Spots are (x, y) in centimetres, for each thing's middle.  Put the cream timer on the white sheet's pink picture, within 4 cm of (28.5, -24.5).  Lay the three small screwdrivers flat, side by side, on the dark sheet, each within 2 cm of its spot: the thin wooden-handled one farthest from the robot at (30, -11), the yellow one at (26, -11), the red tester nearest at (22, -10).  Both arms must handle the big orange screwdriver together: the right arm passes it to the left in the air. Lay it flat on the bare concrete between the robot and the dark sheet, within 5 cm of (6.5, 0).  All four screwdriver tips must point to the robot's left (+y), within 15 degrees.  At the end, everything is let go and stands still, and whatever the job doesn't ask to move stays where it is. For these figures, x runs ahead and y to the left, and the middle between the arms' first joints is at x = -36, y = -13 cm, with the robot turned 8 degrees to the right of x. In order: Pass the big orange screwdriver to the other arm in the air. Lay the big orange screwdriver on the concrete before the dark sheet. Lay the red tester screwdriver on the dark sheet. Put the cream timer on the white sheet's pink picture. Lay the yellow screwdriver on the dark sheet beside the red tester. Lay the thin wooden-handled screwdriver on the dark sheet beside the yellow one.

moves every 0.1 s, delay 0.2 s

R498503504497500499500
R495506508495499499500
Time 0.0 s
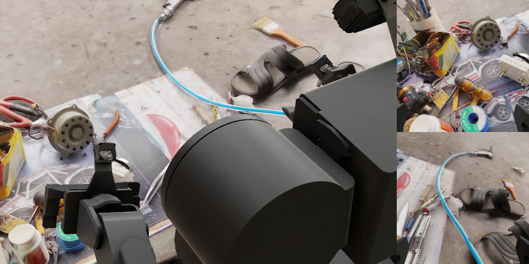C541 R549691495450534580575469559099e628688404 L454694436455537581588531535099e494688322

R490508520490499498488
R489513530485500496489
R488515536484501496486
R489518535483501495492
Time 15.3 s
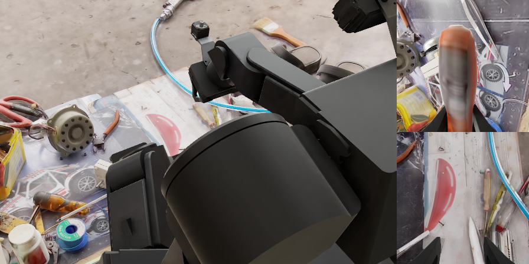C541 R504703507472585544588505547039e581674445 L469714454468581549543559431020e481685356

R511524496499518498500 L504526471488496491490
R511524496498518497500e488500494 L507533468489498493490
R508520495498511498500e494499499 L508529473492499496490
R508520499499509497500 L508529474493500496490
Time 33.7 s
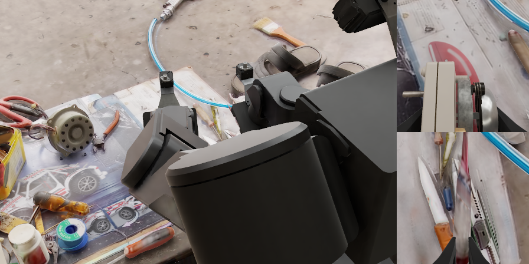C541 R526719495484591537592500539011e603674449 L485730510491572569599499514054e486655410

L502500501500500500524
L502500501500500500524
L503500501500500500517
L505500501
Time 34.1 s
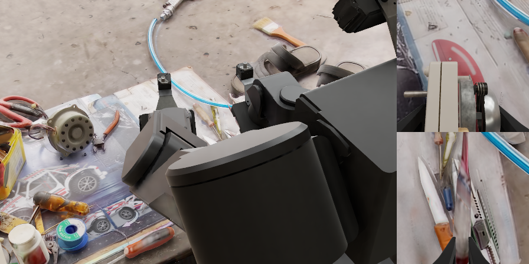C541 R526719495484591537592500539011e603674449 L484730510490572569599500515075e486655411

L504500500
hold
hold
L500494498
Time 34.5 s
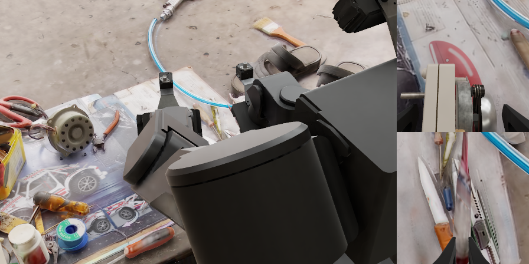C541 R526719495484591537592500539011e603674449 L485730510491572569599499514077e486655411

L501486496
L500472494
L494469487e467511474
L489461485e463505474
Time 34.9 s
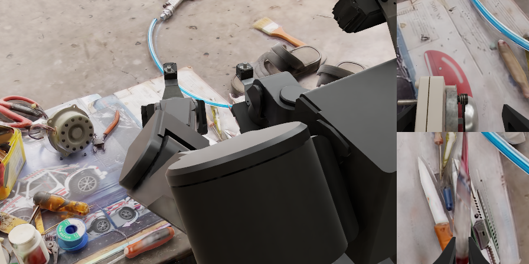C541 R526719495484591537592500539011e603674449 L487723511491572569599498515077e482656408

L489454487502503502500
L491459490503502501500
L491469491503501501500
L493485494
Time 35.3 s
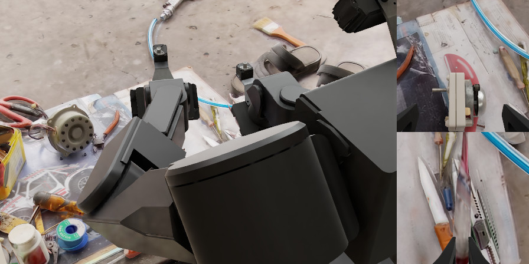C541 R526719495484591537592500539011e603674449 L483708506491572569599498514077e472658400

L494495496
L493502496
L493502496
L493502496
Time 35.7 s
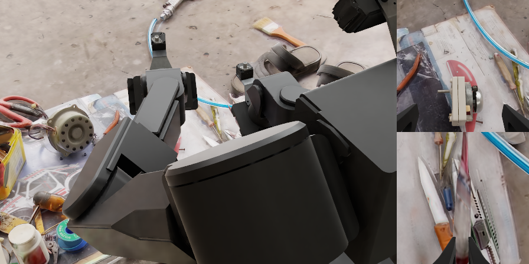C541 R526719495484591537592500539011e603674449 L483704506492571570599498513077e468657398

L493503496
L494503496
L495503497
L499503498
L500502499
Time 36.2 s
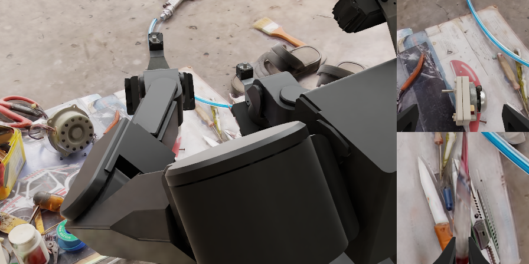C541 R526719495484591537592500539011e603674449 L481704505491571570599499514077e468657397

hold
hold
hold
hold
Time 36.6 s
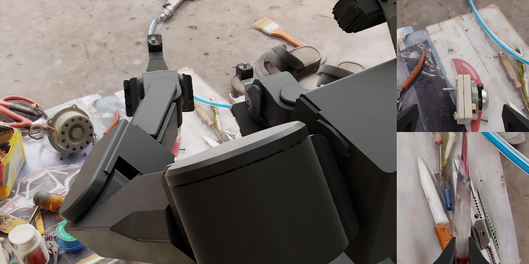C541 R526719495484591537592500539011e603674449 L481704505491571570599499514077e467658397

R497499500501497500500 L500498500499502498500
R494497500503493500500 L499495500499503495500
R491494501505487500500 L495488500499504490495
R488490502506483500500 L492481502499505487495
R487487503507482500500 L488475504499505486490
R485485504508482500500 L487470507499506485490
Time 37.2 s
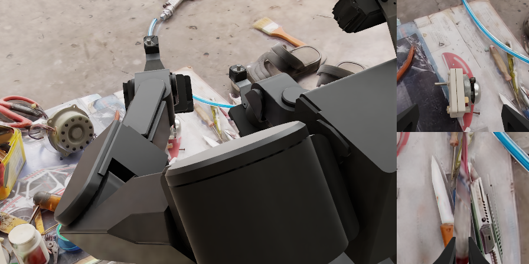C541 R523719494478590538584498554011e605672451 L483704502506574567599486507072e465657395

R483481507508482501500 L486471507499506485490
R483481507508482501500 L483477505498505486490
R484483507508482501500 L483480504498504486490
R483486505508482500500 L484480504498504486490
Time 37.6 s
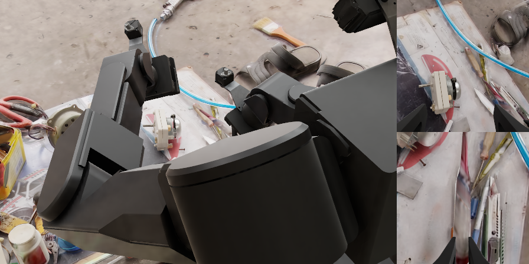C541 R518716493468586539567492574011e607669454 L482695503531571563593463496057e461652395

R479489503508482500500 L486483505498502490490
R475492502508482500500 L487488505499500494490
R475496502508483499500 L494491504500500497490
R475498503508484499500 L497494504500500499490
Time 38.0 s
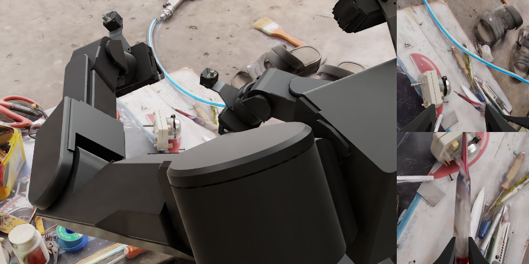C541 R510713491456582536544485589011e607665458 L479690503545567560586449493041e459649397

R473498502508484499500e481492509 L498493505501500500493
R470497500508483499500 L498492505
R467497497507483500500 L499491505
R468496499508482500500 L499492505
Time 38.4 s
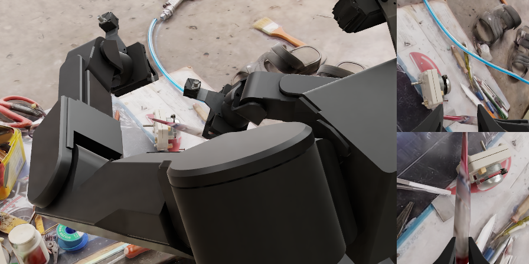C541 R501714489448579531520476595011e602661462 L478691503545567559586449493031e458648397

R471498501508483499500 L500493504
R472499501508483499500 L501497502
R473503501507483499500
R475506502508483499500
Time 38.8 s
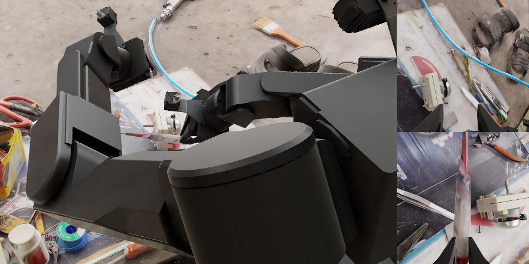C541 R491714486440576524495467594011e594657465 L478688504545567560586449493031e458648397

R478510504508483499500
R480512504508483498500
R480512505508484498500
R479510505508484498500
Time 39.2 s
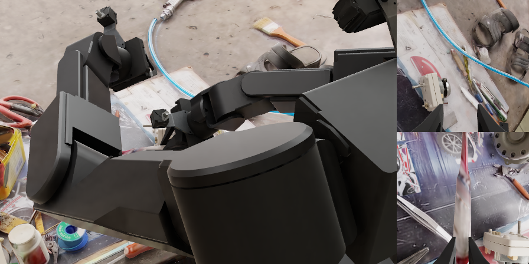C541 R483719484435574514470458586011e584652467 L478688504545566560586449493031e458648397

R480511506508486498500
R481512507507488499500
R486515509505494499500
R490517511504499498500
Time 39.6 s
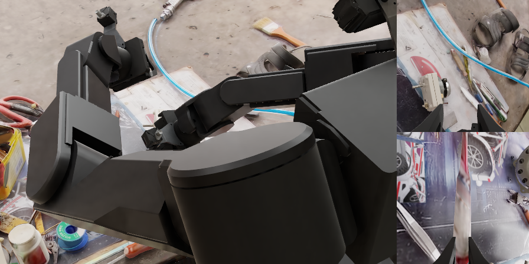C541 R476725482432573504452451573011e573648466 L478688504545566560586449493031e458648397

R493513511503500498500
R494510509
R495503508
R496498507
